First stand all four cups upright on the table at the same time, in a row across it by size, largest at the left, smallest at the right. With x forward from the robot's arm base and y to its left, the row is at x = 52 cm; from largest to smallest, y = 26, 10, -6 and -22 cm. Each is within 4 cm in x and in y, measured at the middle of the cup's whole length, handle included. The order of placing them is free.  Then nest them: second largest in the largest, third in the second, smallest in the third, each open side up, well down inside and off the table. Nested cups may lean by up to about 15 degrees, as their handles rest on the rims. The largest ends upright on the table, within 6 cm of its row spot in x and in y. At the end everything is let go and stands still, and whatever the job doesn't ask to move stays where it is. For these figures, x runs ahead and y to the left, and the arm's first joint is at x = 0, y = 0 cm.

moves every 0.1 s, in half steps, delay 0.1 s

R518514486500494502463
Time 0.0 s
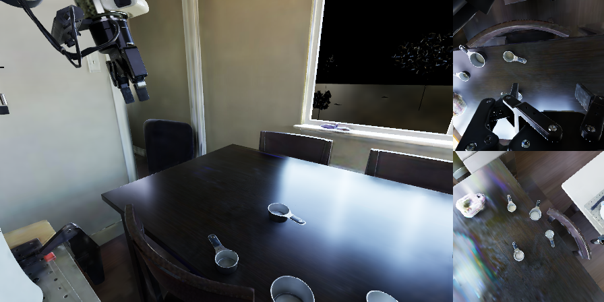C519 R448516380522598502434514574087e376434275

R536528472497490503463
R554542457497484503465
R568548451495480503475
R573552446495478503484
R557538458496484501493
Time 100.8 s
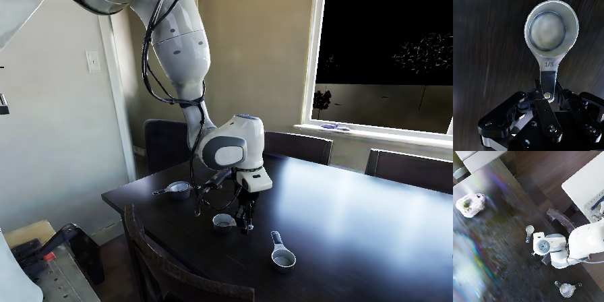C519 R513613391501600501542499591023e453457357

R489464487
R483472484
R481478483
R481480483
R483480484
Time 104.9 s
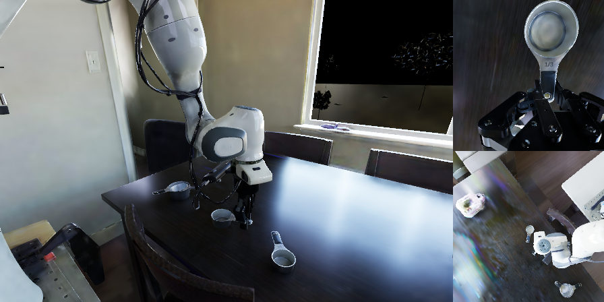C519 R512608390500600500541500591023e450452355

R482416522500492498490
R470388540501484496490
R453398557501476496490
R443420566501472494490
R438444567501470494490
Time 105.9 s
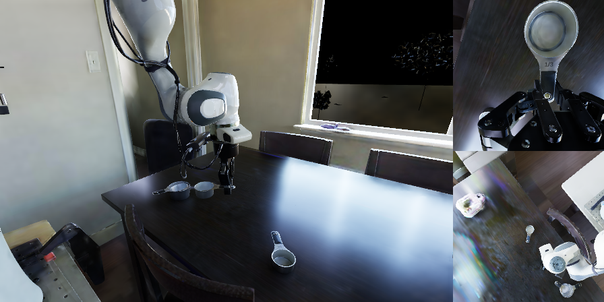C519 R498587407505600500516500599023e436440352

R468500564502478492490
R470500573502474492490
R465500586502470490490
R474504572502478492490
R471508575502478492490
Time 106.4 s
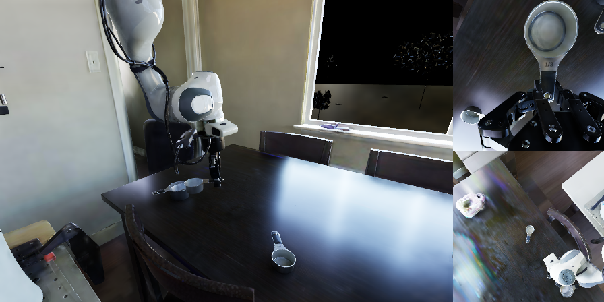C519 R489586417508600499499501600023e431440354

R471512579502474492490
R464514590500470492490
R476518574501478494490
R471520577499476494490
R470522581499474494490
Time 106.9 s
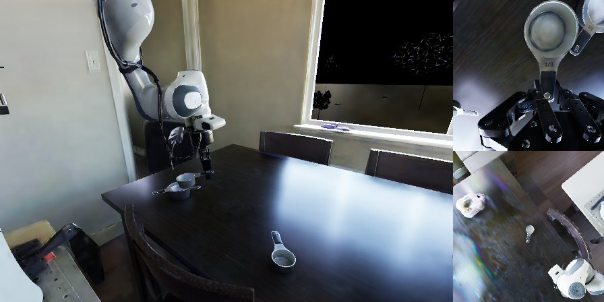C519 R481585428512599501483501599023e427441357

R464522588498470493490
R472522573499478496490
R475524568497480495490
R481526561497480495490
R482526557497482495490
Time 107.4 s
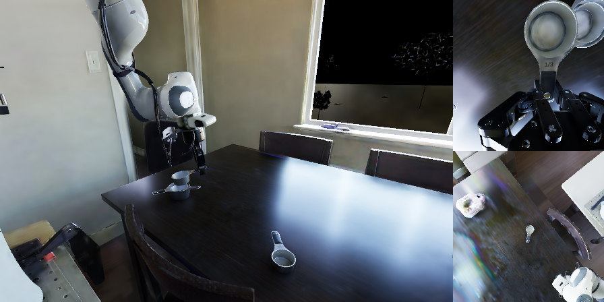C519 R474585438516599502470503595023e424443361

R482526555499484498490
R486526550499486498490
R493524539498490500490
R496528534500490500490
R499530531500492500490
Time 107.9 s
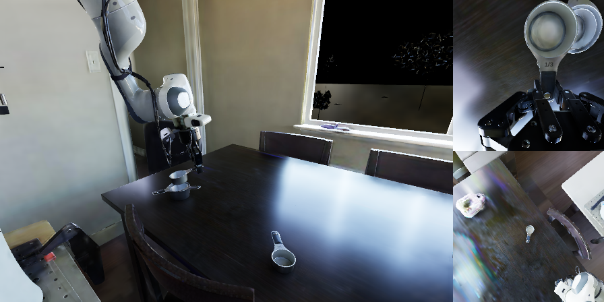C519 R471587444518598501463505593023e423446364

R497534530500492500490
R496536532500492500490
R494538534500490500490
R496532532500492500490
R497528528502492500490
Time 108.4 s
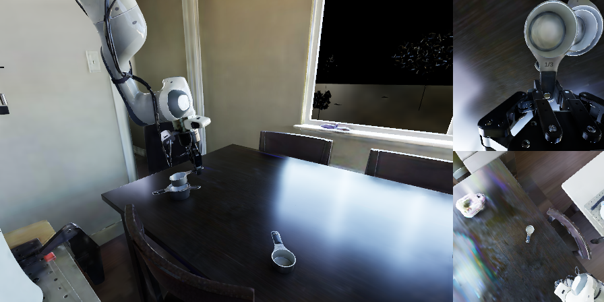C519 R470589445518598501461506592023e423448365

R500522527502494500490
R500520525502494500490
R500518525502494500490
R500518525502494500490
R500520525502494500490
R500520525502494500490
R501520523
R501520523
R501520523
R501520523
R501520523
R501518521
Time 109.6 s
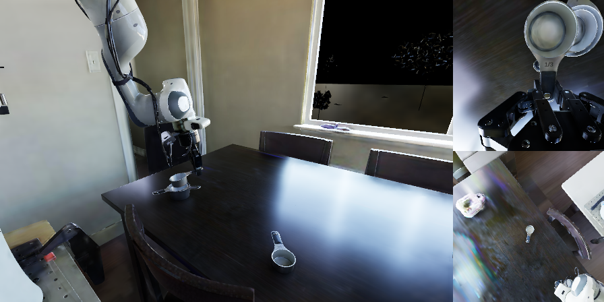C519 R470590446518598501460507591023e423449366

R500514516
R502508511
R502502507
hold
R502496500
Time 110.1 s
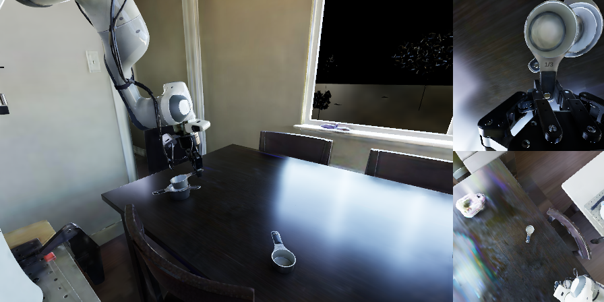C519 R470593448518598501458507591023e423451368

hold
hold
hold
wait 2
R498496500
R496496499
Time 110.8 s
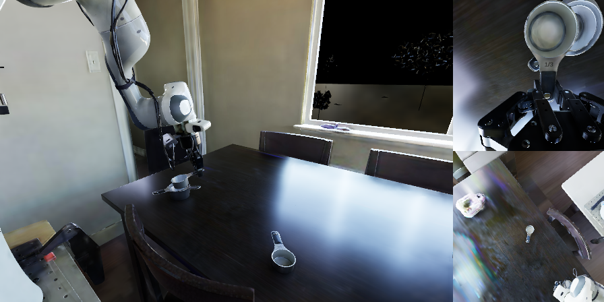C519 R471593449518598502458506591023e423451368

R497496497
R497496497
R497496497
R497496497
R486500517
R477506536
R469508550
R468514556
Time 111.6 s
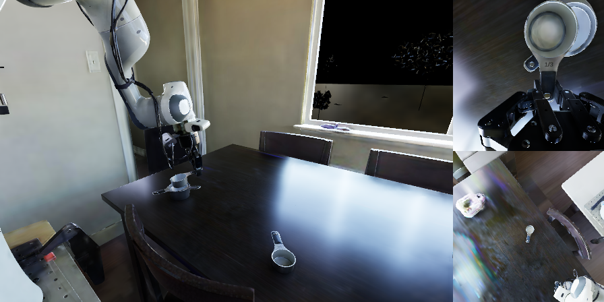C519 R469592451518598503457505590023e423452369

R474520549
R480522540496506499490
R487528528496508499490
R493532519496508499490
R497534512496506499490
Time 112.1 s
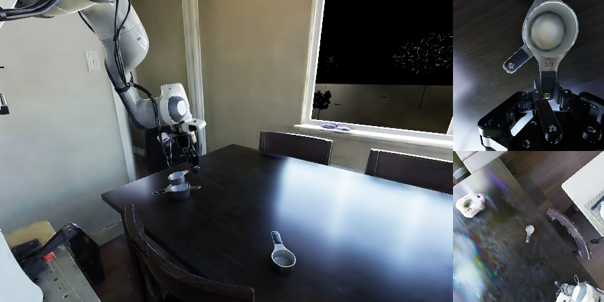C519 R465595459518598504456504590023e422456372

R500536508496506499490
R501540506498506500490
R503544505498506500490
R505550505500506500490
R506554508500506500490
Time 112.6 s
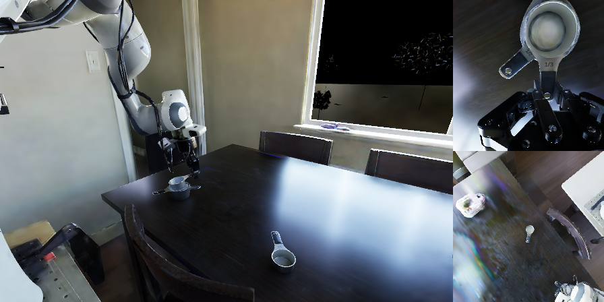C519 R465600459518598502456506590023e422460375

R506552508500506500490
R506550508500506500490
R504536509502506500490
R502522509502506500490
R500512508502506500514
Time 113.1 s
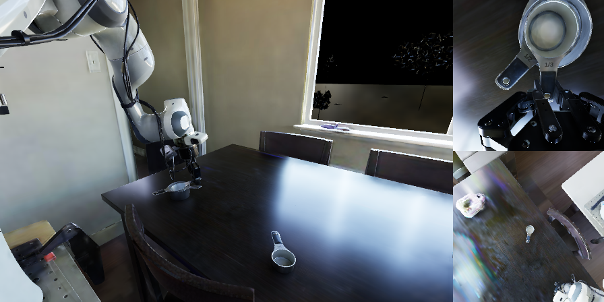C519 R466608459518598502456506590023e423465377

R500506508502506500513
R498506508502506500513
R499506506502506500507
R497508503500506500500
R497508503500506500500
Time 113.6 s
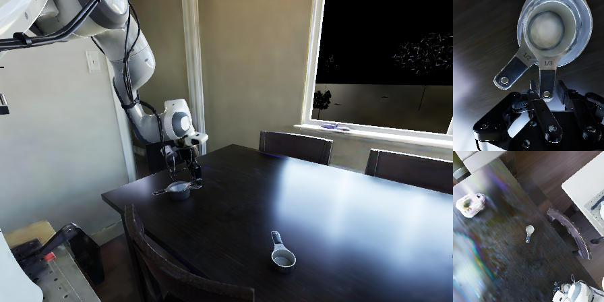C519 R466608459518598502456506590036e424466378

R497508503500506500500
R497508503500506500500
R497508503500506500500
R497508503
R498506501
R498478501
R500450500
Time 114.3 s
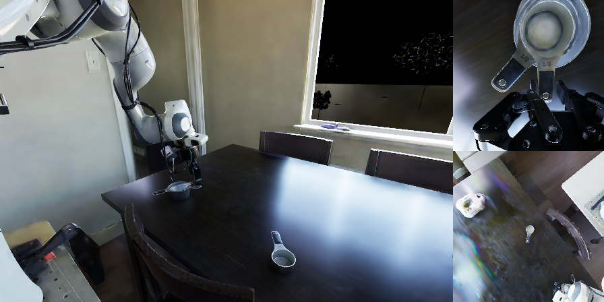C519 R466609460518598502458505591036e423466378

R501406494498498500514
R504368484498498501514
R521376458493488502512
R538400427491476504500
R553432402491470504500
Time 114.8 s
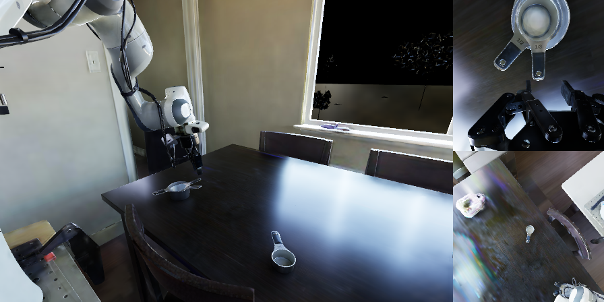C519 R468595462518598504457504590050e424459374

R557462390491466504500
R553478391490462506500
R550482397493460504500
R530482425495468503500
R532482427496468501500
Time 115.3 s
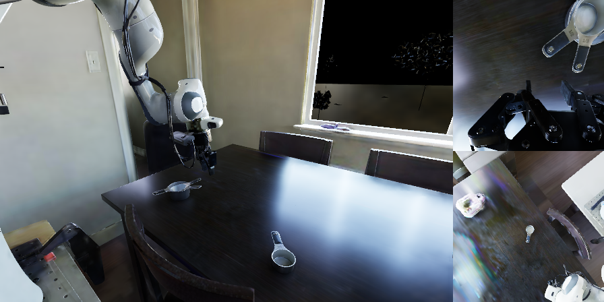C519 R481591447514599501442507581050e431452366

R534480426496466501500
R543482416495462503500
R533480430498468501500
R538480427498468501500
R539480425498464501500
